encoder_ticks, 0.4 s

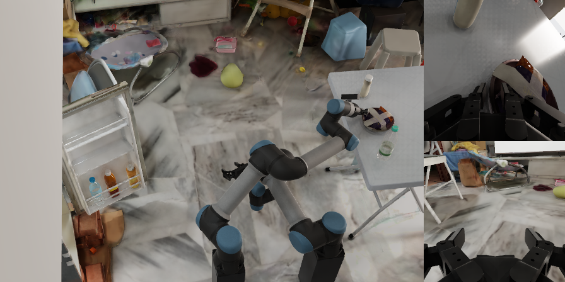R joints -165 -8 90 -245 -80 0, 667 112 325, 86 41 -29, 41 -91 -5, 85. L joints -243 -39 44 -148 -95 -35, 548 -568 789, 28 -75 -60, -59 -63 51, 23. Camera -1178 539 2800, 64 -11 -76, -17 -98 0
172,1956,3074,-737,1136,2047,85,-716,1607,2554,359,963,1648,23

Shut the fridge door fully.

172,1956,3074,-737,1136,2047,85,-711,1590,2565,366,960,1650,23
